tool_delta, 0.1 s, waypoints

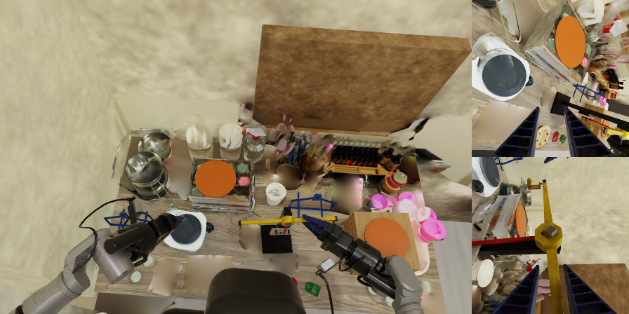R 230 1025 343, -86 0 51, 0 -100 0, 34. L -149 1046 340, 44 70 56, 64 -68 36, 34. Camera 1301, 2 88 48, 100 -2 0

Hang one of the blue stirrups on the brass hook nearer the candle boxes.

R501500482500499500501 L499500500500500500501
